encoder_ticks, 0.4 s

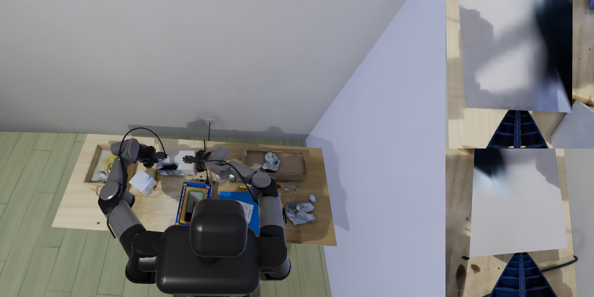R joints -81 -20 77 -59 102 -40 52, 504 122 95, 29 49 -82, 94 0 34, 0. L joints -61 55 -46 -42 -84 -73 9, 500 345 96, 16 -33 -93, -99 -1 -17, 0. Camera -11 -33 1299, 45 0 -89, 2 -100 2
1131,1815,2926,1382,3207,1587,2644,0,1358,2673,1529,1567,1090,1213,2151,0

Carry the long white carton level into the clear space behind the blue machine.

1139,1811,2926,1374,3207,1597,2640,0,1353,2660,1529,1598,1098,1213,2176,0
